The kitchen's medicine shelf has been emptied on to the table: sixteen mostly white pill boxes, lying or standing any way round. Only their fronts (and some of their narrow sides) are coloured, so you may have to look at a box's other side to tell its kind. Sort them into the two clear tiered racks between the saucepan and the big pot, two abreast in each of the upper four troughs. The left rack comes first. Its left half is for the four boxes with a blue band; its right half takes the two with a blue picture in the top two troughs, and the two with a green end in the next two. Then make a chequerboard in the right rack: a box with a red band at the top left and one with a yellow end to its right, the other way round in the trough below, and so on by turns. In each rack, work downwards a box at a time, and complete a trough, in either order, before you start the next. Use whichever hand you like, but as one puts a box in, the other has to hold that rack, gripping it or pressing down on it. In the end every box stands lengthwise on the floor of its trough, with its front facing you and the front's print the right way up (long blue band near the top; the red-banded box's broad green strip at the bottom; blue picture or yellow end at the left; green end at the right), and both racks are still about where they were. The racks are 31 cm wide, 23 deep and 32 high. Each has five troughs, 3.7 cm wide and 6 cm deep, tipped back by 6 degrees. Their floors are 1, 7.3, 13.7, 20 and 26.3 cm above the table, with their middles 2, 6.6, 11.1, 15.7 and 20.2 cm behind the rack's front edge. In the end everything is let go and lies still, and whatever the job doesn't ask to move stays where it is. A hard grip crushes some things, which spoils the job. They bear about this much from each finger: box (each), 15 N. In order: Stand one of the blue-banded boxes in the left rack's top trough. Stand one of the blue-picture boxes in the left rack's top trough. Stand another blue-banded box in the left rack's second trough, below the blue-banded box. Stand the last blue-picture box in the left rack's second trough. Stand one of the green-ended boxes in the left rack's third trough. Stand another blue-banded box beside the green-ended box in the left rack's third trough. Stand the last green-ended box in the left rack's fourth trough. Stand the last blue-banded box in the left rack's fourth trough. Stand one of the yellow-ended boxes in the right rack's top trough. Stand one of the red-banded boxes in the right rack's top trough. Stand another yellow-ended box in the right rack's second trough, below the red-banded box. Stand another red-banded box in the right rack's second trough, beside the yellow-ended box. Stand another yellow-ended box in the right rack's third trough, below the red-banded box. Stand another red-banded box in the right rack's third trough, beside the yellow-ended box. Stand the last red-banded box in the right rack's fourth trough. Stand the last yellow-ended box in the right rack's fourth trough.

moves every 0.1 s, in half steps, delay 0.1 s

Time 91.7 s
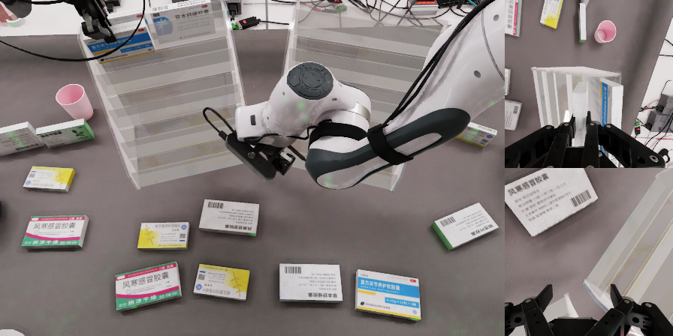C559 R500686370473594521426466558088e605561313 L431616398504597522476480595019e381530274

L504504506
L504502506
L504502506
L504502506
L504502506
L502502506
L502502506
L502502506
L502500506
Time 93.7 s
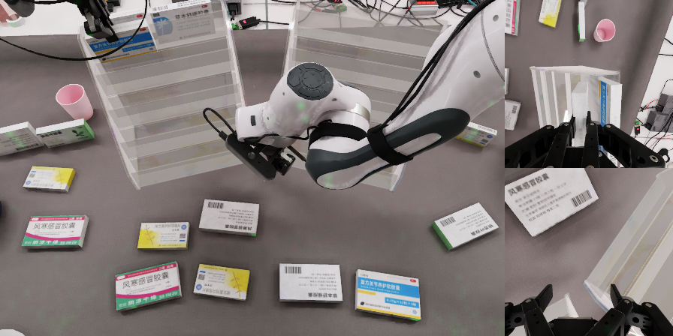C559 R500687369473594521426466558088e605562314 L432616399504597522476480595019e382530275

R498518504
R498518506
R496518508 L500514496
R496522508 L500528496
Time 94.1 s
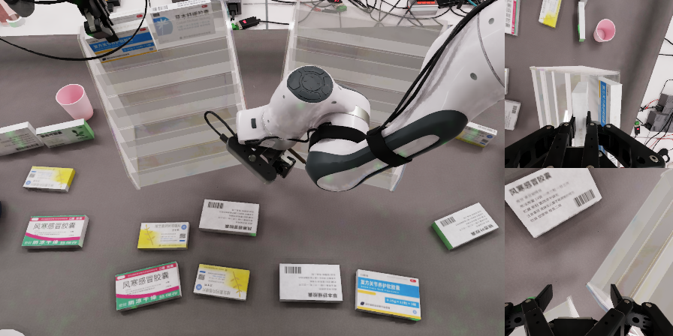C559 R500688369473594520426467558088e604563314 L432616399504597522476480595019e382530275

R496522506 L500542496498500502500
R496520506 L500550496
R498520506 L502552498
R498520504 L500546500
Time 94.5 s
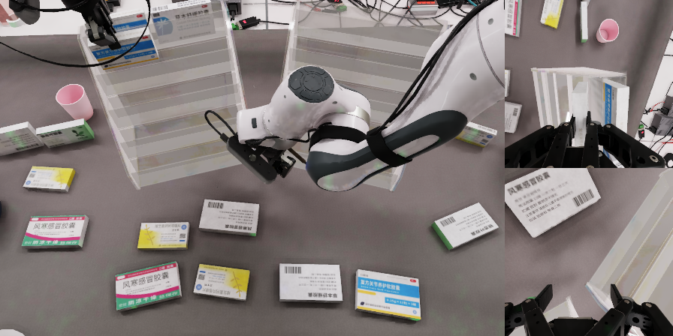C559 R500689369473594520426466558088e604563314 L432622398503598520477482596019e383531277

R498520504 L500538500
R498520504 L498524498
R498520504 L498518498
R500520504 L498516498
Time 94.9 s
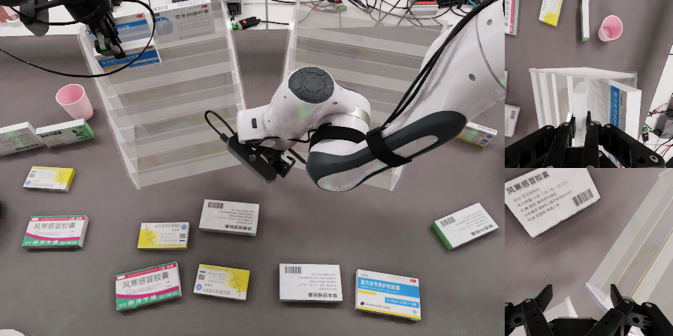C559 R500689369472594521426466558088e604563314 L432627398503598519477482596019e383531278

R500520502 L498520498
R500520502 L498522498
R500520502 L498524498
R500520502 L498518500
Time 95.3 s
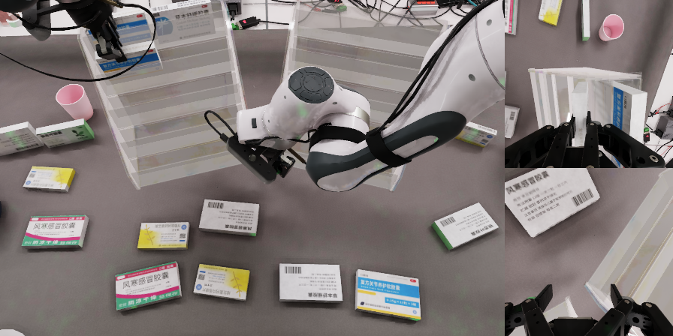C559 R500689369472594521426466558088e604563314 L432629398503598519477482596019e384531279

R500520502 L498512500
R500520502 L498506500
R500520502 L498504500
R500520502
